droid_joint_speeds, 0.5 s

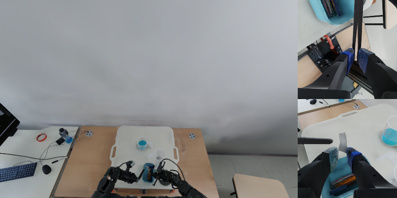R joints 13 43 -52 89 27 21 8, 270 -17 172, 45 83 -33, 88 -47 1, 11. L joints 0 -34 16 102 -74 -6 74, 198 60 166, 1 -70 -71, -35 -67 65, 7. Camera -88 14 1238, 70 -1 -72, 1 -100 3

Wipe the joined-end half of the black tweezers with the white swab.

[-0.19, 0.29, 0.04, 0.11, 0.00, 0.00, 0.24, 1.00, -0.01, 0.04, 0.29, -0.04, 0.67, 0.28, -0.32, 1.00]
